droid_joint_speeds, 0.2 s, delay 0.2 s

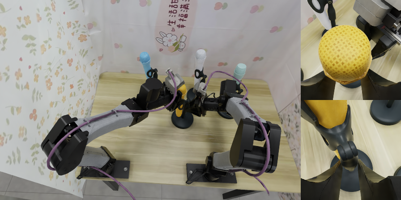R joints -9 78 43 -35 -65 -68, 266 -127 119, 27 88 -40, 95 -30 0, 25. L joints -44 72 42 15 13 0, 263 -79 203, 52 -82 -25, -84 -55 6, 35. Camera -181 41 857, 55 1 -84, 4 -100 2

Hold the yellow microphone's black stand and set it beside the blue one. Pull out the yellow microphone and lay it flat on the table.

[0.02, 0.02, 0.01, -0.02, -0.03, -0.01, 1.00, -0.01, 0.00, 0.11, -0.19, 0.00, 0.00, 1.00]
